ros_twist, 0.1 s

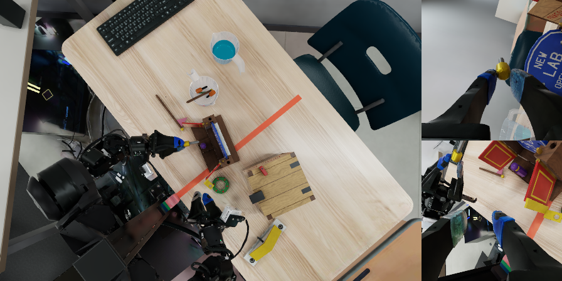R 174 -34 202, 35 81 -48, 39 -59 -71, 25. L 219 106 188, 79 -59 16, -4 -31 -95, 15. Camera 251 21 1074, 4 5 -100, 78 -62 0

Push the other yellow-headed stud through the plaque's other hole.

right_twist: {linear: {x: -0.023, y: -0.088, z: -0.076}, angular: {x: -0.32, y: -0.54, z: -0.09}}
right_gripper: {position: 0.026}
left_twist: {linear: {x: 0.054, y: 0.010, z: -0.123}, angular: {x: 0.24, y: 0.14, z: 0.38}}
left_gripper: {position: 0.000}
